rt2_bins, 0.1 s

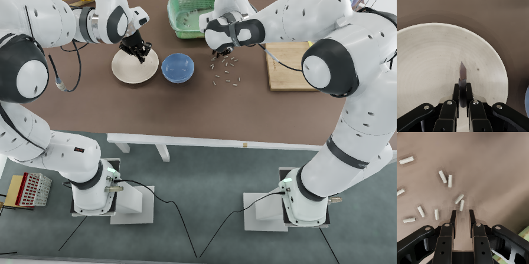R 525 -52 23, 6 8 -100, 61 79 10, 21. L 463 258 47, 1 -12 -99, -12 -99 12, 11. Camera -199 -11 923, 37 2 -93, 5 -100 0

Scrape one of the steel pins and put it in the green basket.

0 128 128 128 128 128 128 196 127 125 133 122 124 116 255
